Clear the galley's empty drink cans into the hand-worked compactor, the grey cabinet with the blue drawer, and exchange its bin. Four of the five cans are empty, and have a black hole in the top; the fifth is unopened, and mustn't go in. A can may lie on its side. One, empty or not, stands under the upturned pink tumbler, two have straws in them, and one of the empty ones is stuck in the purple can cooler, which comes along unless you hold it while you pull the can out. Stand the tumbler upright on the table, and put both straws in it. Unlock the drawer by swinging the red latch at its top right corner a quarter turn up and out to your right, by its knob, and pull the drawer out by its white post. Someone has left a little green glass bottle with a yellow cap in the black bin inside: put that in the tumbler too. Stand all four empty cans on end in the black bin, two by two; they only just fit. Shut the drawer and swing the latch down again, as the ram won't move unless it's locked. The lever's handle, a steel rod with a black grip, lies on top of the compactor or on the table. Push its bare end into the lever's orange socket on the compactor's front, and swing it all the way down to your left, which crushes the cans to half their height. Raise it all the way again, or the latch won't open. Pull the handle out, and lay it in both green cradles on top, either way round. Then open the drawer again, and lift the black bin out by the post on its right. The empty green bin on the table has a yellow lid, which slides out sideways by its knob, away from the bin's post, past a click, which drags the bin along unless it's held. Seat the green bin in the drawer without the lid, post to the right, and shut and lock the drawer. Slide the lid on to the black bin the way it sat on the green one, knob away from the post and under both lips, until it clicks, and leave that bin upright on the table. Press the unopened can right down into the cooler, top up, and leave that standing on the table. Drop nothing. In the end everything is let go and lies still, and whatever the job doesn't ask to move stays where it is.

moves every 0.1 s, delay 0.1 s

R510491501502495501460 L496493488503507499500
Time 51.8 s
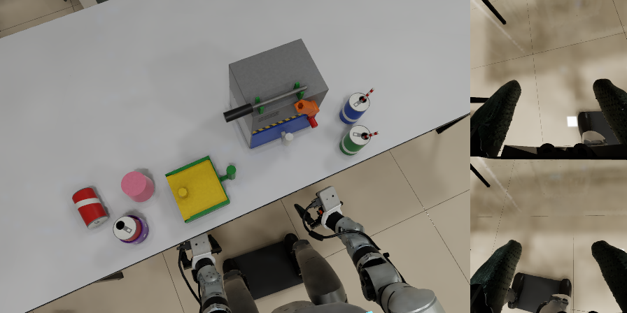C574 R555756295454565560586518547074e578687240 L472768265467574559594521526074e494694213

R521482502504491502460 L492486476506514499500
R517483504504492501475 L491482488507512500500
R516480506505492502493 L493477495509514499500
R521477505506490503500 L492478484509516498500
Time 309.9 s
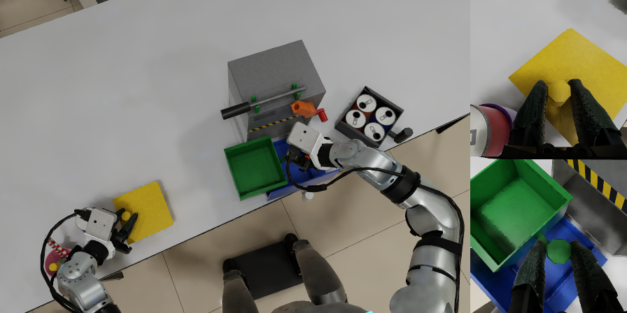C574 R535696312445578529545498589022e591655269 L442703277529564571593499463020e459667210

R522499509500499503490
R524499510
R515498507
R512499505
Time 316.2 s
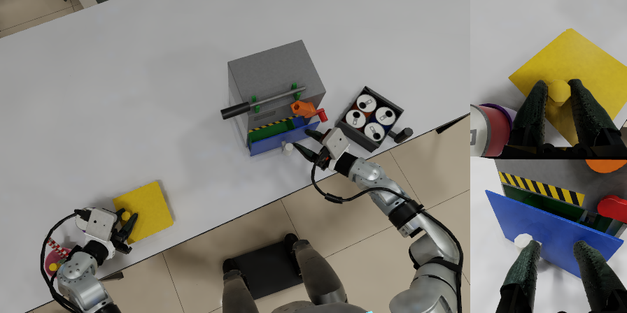C574 R541700324428533561564500577034e596671256 L442703277529564571593499463020e459667210

R497504514
R498503509
R497501508
R496500506
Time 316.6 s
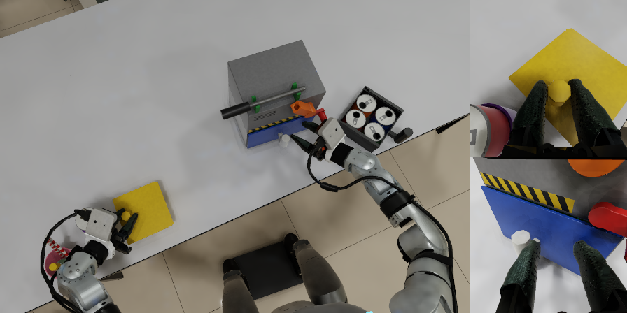C574 R541701329428534561565500576034e592671260 L442703277529564571593499463020e459667210

R496500507
R496497506
R496494506
R505484502504509501500
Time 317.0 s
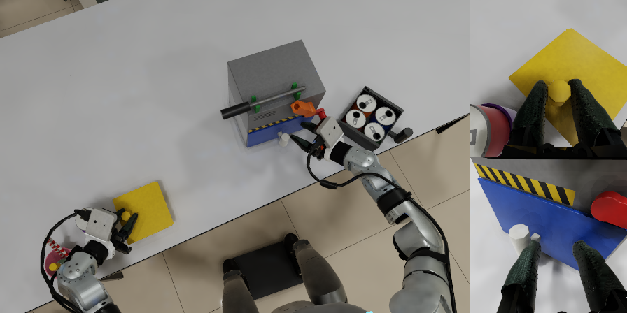C574 R540703329428536559564502577033e591671260 L442703277529564571593499463020e459667210

R514477498504517501500
R518469492504521503500
R516471488502520504500
R517471488502520504500
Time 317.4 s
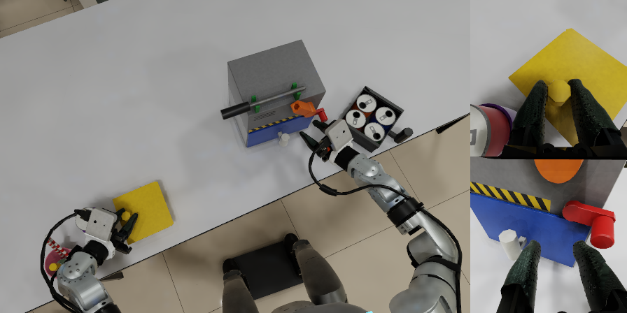C574 R547697329442534574578498562033e597671256 L442703277529564572593499463020e459667210

R520472489502521503500
R516476498502519503500e501507490
R511483506501517502500e493508498
R508491507501511501500
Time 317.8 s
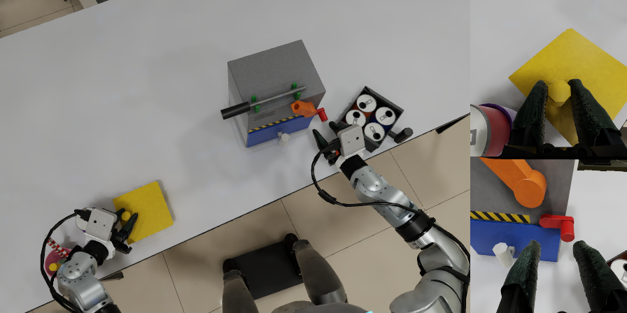C574 R554689327462531587591500540033e600671251 L442703277529564572593499463020e459667210

R503497507501505500500
R498501507
R497502508
R496503507
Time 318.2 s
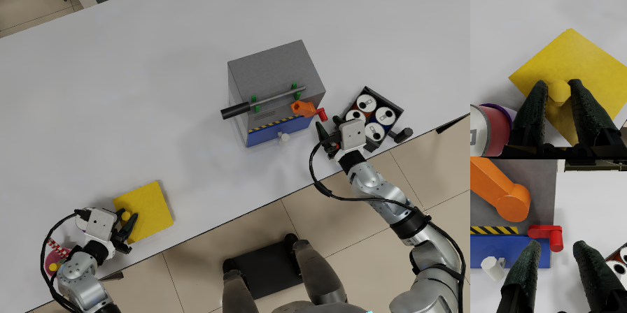C574 R555688330468530590594500533033e598673252 L442703277529564572593499463020e459667210

R495504506
R495503506
R496503506
R496502504
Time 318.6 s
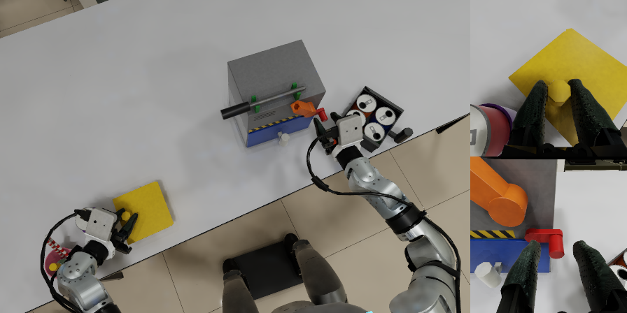C574 R554689333469531590594500533033e596673254 L442703277529564572593499463020e459667210

R497501501
R497500499
R497499499
R497499499
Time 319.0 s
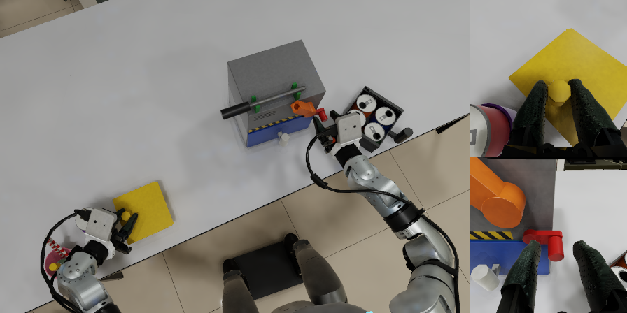C574 R554690334469531590594500533033e595673255 L442703277529564571593499463020e459667210

R497499499
R497499499
R498499499
R498499499
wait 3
